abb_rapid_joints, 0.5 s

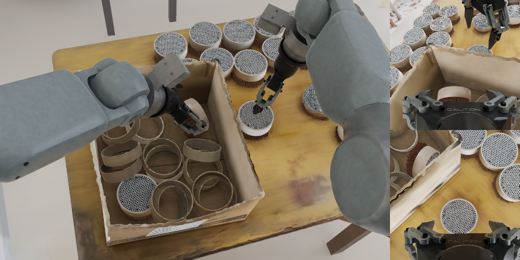R joints -131 -82 49 27 86 -28 -75, 708 -205 120, 8 14 -99, 86 -50 0, 101. L joints 115 76 -69 -80 -113 19 10, 665 -41 147, 46 -45 -77, -83 -53 -18, 101. Camera 169 3 870, 51 -5 -86, -1 -100 6
T_ROB_R: MoveAbsJ [-131.1,-81.8,48.7,27.4,85.8,-28.1,-74.8], vmax, fine, tool0;
T_ROB_R: g_MoveTo 101.0;
T_ROB_L: MoveAbsJ [115.2,76.1,-69.2,-80.0,-113.2,19.2,9.9], vmax, fine, tool0;
T_ROB_L: g_MoveTo 100.5;

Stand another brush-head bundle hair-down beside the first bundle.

T_ROB_L: MoveAbsJ [117.7,75.9,-70.7,-78.6,-111.1,19.0,8.9], vmax, fine, tool0;
T_ROB_L: g_MoveTo 101.0;
